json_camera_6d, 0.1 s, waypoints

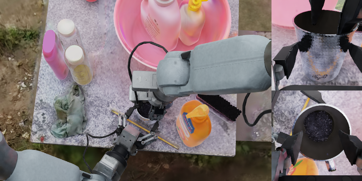R 42 47 1141, -17 28 94, 2 -96 29, 56. L 37 59 1167, 51 -72 47, 85 50 -15, 75. Camera 1191, 0 -28 -96
{"right": {"position": [0.042, 0.047, 1.141], "rotation": [-0.985, -0.073, -0.158, 0.025, -0.958, 0.286], "gripper": 0.056}, "left": {"position": [0.037, 0.059, 1.167], "rotation": [0.125, -0.477, -0.870, 0.853, 0.500, -0.150], "gripper": 0.075}}

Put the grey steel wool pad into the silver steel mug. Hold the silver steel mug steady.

{"right": {"position": [0.046, 0.039, 1.116], "rotation": [-0.986, -0.073, -0.153, 0.027, -0.959, 0.282], "gripper": 0.057}, "left": {"position": [0.037, 0.059, 1.167], "rotation": [0.123, -0.473, -0.872, 0.853, 0.500, -0.151], "gripper": 0.039}}
